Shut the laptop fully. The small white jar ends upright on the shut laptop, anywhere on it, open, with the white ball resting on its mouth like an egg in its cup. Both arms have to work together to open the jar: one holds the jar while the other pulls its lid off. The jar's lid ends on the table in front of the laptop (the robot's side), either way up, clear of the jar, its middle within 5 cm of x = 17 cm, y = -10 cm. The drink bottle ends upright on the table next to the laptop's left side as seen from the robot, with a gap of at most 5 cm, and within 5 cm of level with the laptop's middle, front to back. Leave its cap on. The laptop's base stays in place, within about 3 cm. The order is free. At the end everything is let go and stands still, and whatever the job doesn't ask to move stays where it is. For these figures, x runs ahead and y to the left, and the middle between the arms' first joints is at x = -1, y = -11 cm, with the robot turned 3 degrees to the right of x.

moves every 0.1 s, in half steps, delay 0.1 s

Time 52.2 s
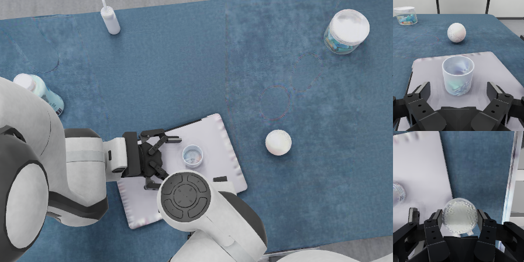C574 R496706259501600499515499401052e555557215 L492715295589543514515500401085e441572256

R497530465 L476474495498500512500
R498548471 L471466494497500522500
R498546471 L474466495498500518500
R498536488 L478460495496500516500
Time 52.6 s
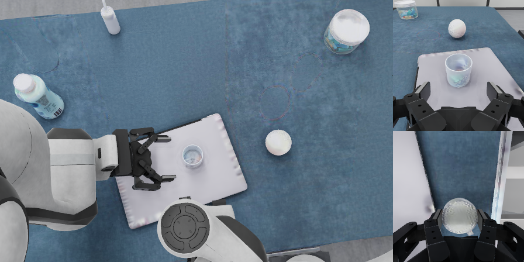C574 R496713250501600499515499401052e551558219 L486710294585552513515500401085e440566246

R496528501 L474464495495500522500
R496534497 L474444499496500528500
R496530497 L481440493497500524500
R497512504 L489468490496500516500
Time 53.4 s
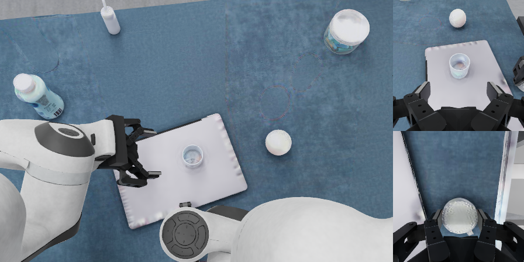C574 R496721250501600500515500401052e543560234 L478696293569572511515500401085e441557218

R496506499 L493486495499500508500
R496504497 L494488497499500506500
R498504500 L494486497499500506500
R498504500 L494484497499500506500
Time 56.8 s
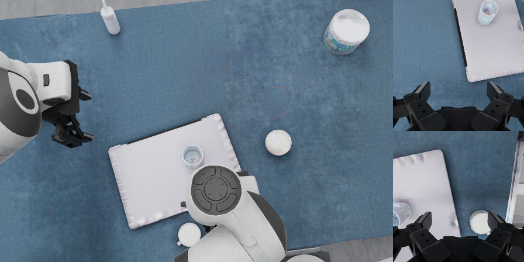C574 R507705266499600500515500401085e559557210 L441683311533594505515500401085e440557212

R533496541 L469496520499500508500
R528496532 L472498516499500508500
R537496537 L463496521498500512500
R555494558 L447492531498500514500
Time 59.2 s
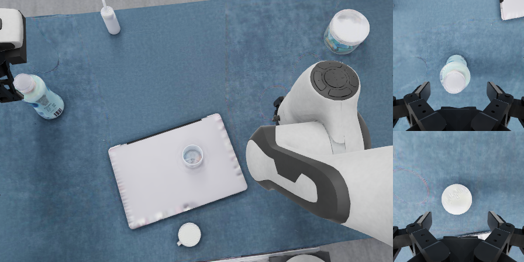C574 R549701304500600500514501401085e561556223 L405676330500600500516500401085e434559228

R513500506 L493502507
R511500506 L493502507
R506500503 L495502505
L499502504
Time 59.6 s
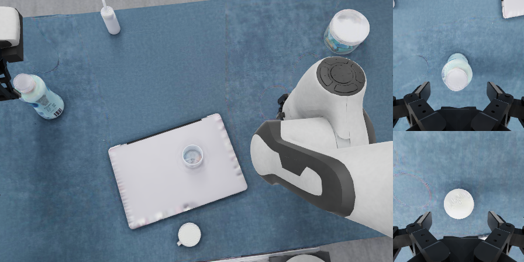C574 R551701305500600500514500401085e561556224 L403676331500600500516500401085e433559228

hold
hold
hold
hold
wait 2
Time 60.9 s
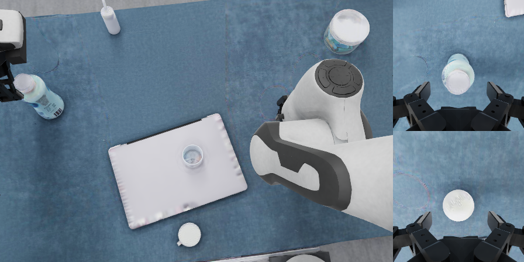C574 R551705305499600500515500401085e561557229 L403681331500600500515500401085e432560232

R499554504 L498560502
R499542504 L500546502
R499526504 L502528502
R500524502 L500522500
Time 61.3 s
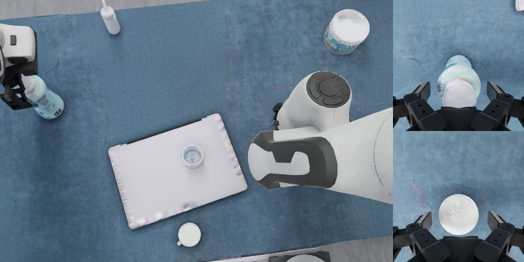C574 R551715305499600500515500401085e561559242 L403693331500600500515500401085e430563238

R500520502 L500518500
R502516502 L500514500
R502508502500500498460 L500508500500500500460
R502504502500500498460 L500502500500500500460
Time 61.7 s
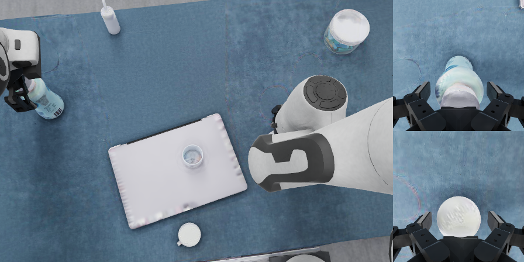C574 R551718305500600500515500401084e561561246 L403696332500600500515500401083e429564241

R500504500500500500460 L500500500500500500460
R498504500500500500460 L500500500500500500460
R498504500500500500460 L500500500500500500460
R498504500500500500460 L500500500500500500460
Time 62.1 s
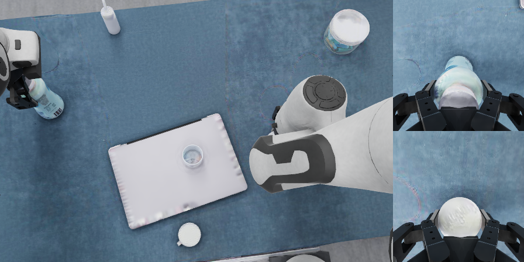C574 R551718305500600500515500401058e561561246 L403696332500600500515500401064e429564241

R500486500500500500460 L500492500500500500460
R500470500500500500460 L500486500
R500452500 L500478498
R498454498 L500474498
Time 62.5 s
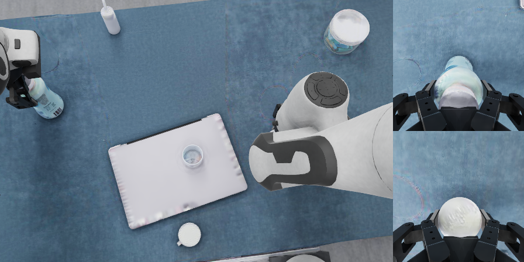C574 R551714305500600500515500401058e561559242 L403695332500600500515500401064e430564240

R499464496 L502478498
R498474498 L500484500
R498480498 L500488500
R500484498 L500488500
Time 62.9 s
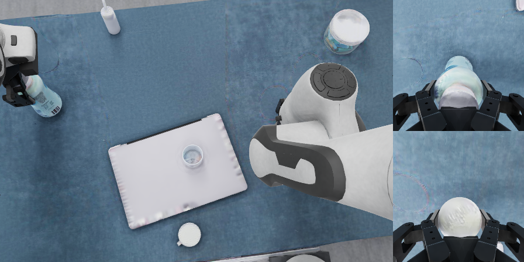C574 R551707305500600500515500401058e561557232 L403692332500600500515500401064e430563238

R500486498 L500488498
R500486498 L500488498
R498486498 L500488498
R498486498 L500488500
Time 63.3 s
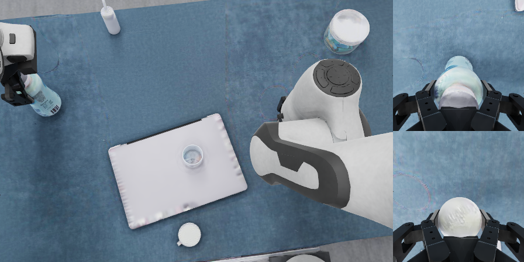C574 R551704305500600500515500401058e561557228 L403691332500600500515500401064e430563238

R498490498 L500488500
R500494498 L500490500
L500494498
L500496498
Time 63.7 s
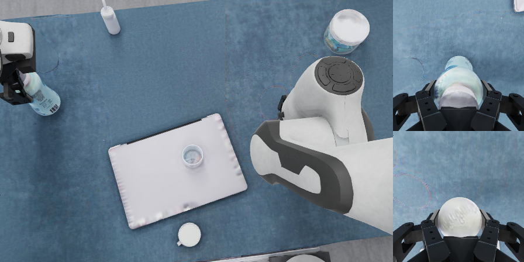C574 R551702305500600500515500401058e561557225 L403690332500600500515500401064e430562237

L500496498
L500496498
L500496498
L500496498
L500496498
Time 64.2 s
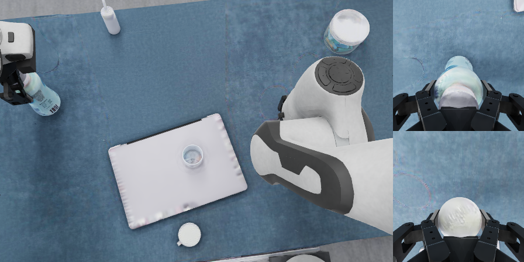C574 R551702305500600500515500401058e561557225 L403690332500600500515500401064e431562237

L500496500
hold
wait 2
R478498497 L513500481
R458494494 L525500465
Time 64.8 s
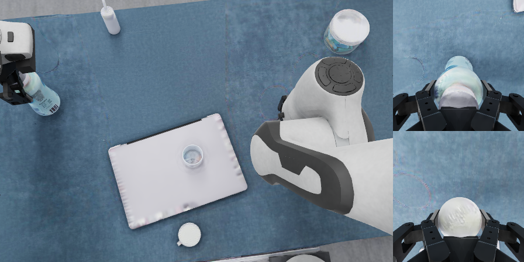C574 R551702305500600500515500401058e561557225 L403690331500600500515499401064e431562236

R435492489 L538498444
R431490487 L540498441
R431490487 L538500440
R431490489 L540500443
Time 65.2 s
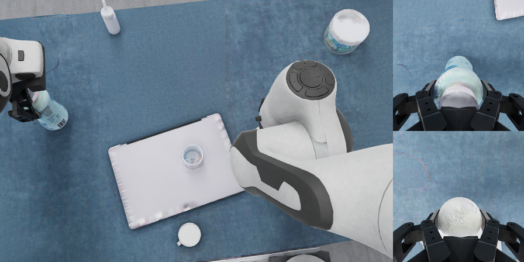C574 R538700303500600500515500401058e559557223 L410689320500600499515499401064e434559227

R431488489 L540500443
R429490489 L542500441
R457494492 L525500463
R457494492 L525498463
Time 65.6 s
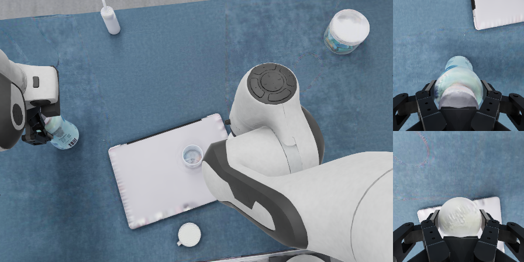C574 R524698300500600500516500401058e557557222 L418690308500600499515499401064e438557216

R447494491 L530500456
R421490486 L545500435
R449496491 L530498460
R460502495 L525498465
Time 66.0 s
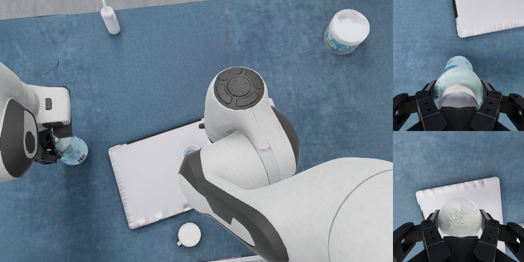C574 R513696298500600501516501401058e556557222 L424689299500600499515499401064e441556206

R450508493 L530502458
R425506488 L543502437
R452504494 L528498459
R478518501 L518502472
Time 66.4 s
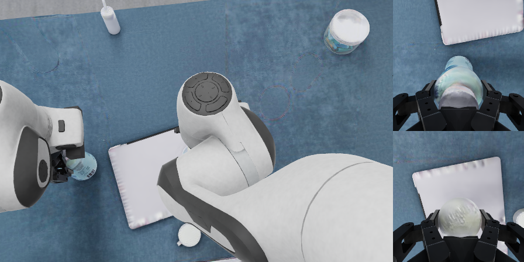C574 R502697296500600500515500401058e553557226 L430690289500600500515500401064e443557196

R486532500 L517508476
R472538496 L525510467
R482520500 L517502480
R493514505 L510506489
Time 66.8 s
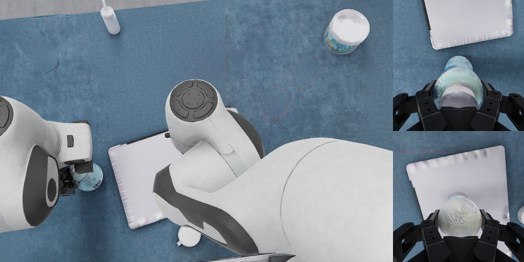C574 R498702295500600500515500401058e551558232 L434691283500600499515499401064e444558190

R499518504 L507512491
R498524500 L510516489
R496518501 L507510495
R498510502 L504508501
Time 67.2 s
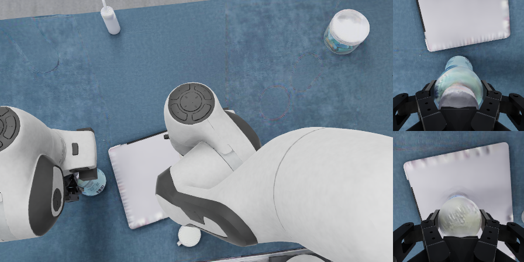C574 R497705295500600500515500401058e550559236 L435693281500600499515499401064e444559189

R498512502 L502512500
R498514502 L502514500
R500514502 L502512500
R499510504 L501508504
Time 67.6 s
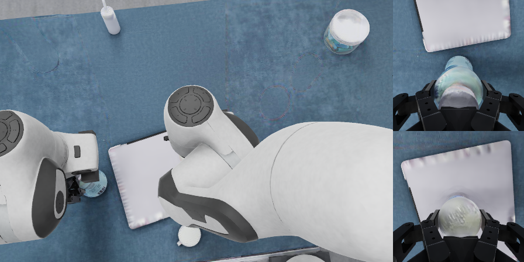C574 R497707295500600500515500401058e549560238 L436695281500600499515499401064e444558191

R498508502 L502508502
R498508502 L502508502
R500506502 L502504502
R500504502
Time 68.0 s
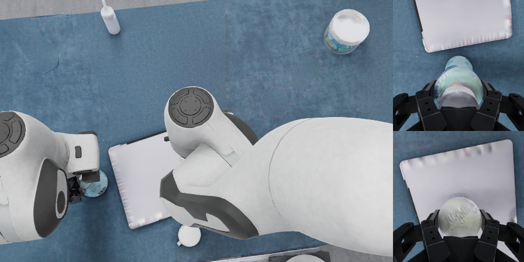C574 R497709295500600500515500401058e549560240 L436696281500600500515499401064e444558192

hold
hold
hold
hold
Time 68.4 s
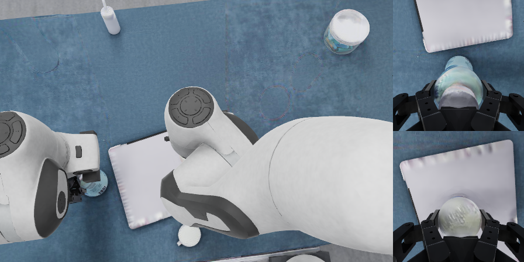C574 R497709295500600500515500401058e549560240 L436696281500600500515500401064e444558192

hold
hold
hold
R498500500500500500514 L500502500500500500514
R498500500500500500506 L500500500500500500507
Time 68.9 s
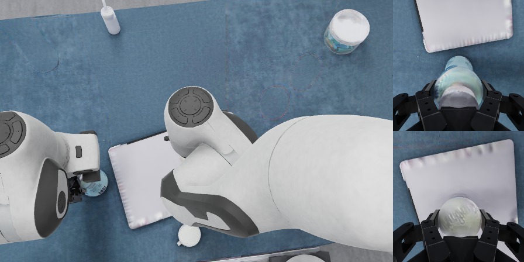C574 R497709295500600500515500401058e549560241 L436696281500600500515500401064e444558192

R500498500500500500516 L500500500500500500517
R500498500500500500511 L500500500500500500511
R500476500500500500508 L500478500500500500507
R500452500 L500456500
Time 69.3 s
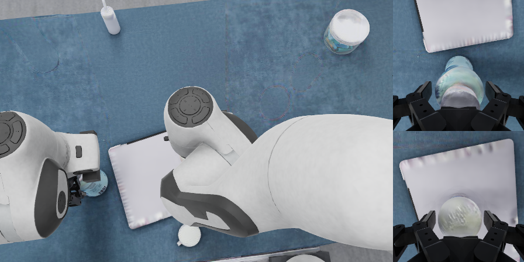C574 R497709295500600500515500401074e549560239 L436696281500600500515500401081e444558191

R502414500500500500511 L500416498500500500504
R502394498500500500511 L501398496
R501410494498498500509 L501412494
R501434494 L499436494
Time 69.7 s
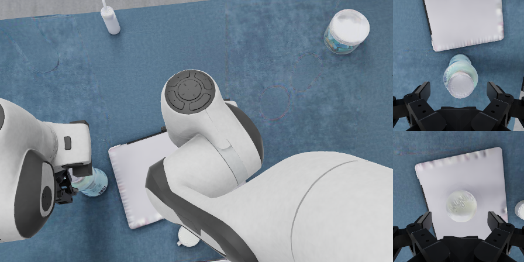C574 R497692296500600501515501401085e553557225 L436680282500600501515501401085e446563176

R502476498 L497476496
R502492500 L496492497
R501500496 L496502497
R499500496
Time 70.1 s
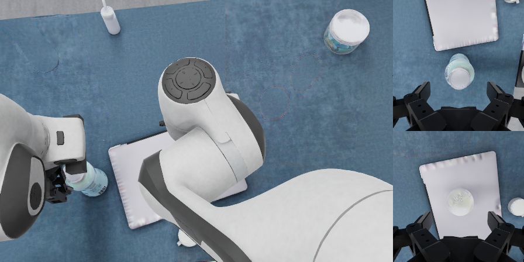C574 R497687296501600500515500401085e555557218 L436674281501600500515500401085e447565171

hold
hold
hold
hold
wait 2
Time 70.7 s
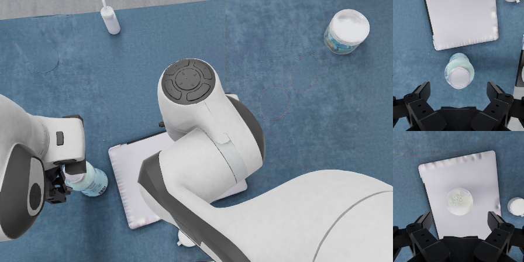C574 R497687295500600500515500401085e555557218 L436674281500600500515500401085e447565171

hold
hold
hold
hold
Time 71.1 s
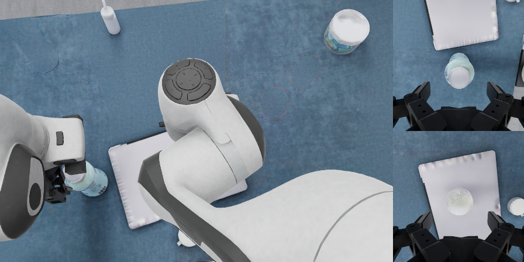C574 R497687295500600500515500401085e555557218 L436674281500600500515500401085e447565171

hold
hold
hold
hold
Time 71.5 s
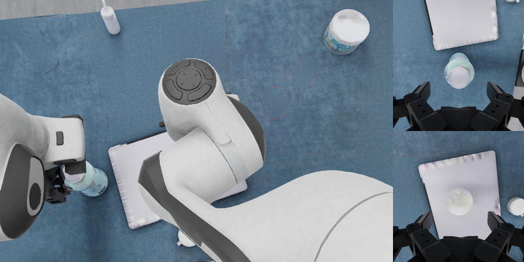C574 R497687295500600500515500401085e555557218 L436674281500600500515500401085e447565171

hold
hold
hold
hold
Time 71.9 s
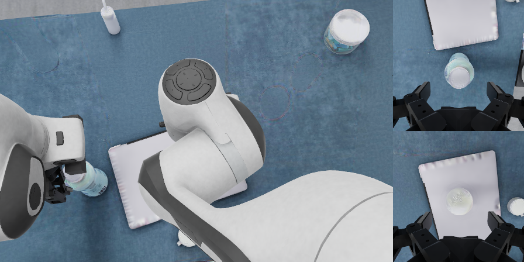C574 R497687295500600500515500401085e555557218 L436674281500600500515500401085e447565171

done
